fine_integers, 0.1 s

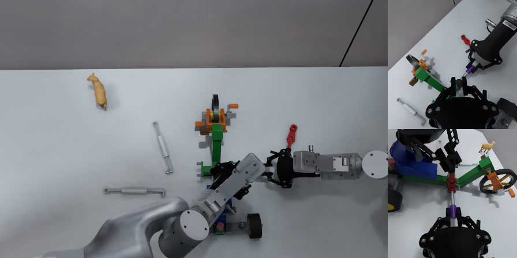R 495 -81 49, 12 89 -44, 95 2 30, 12. L 469 -17 120, 70 -47 -54, -65 -72 -23, 13. Camera 110 81 1052, 44 0 -90, 1 -100 0
49546,-8127,4910,-14430,-17733,-12155,1245,46862,-1702,12040,23891,-11005,14297,1259

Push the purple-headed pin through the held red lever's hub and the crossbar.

49527,-6625,5014,-14406,-17736,-12160,0,46870,-1709,12064,23887,-11002,14305,0
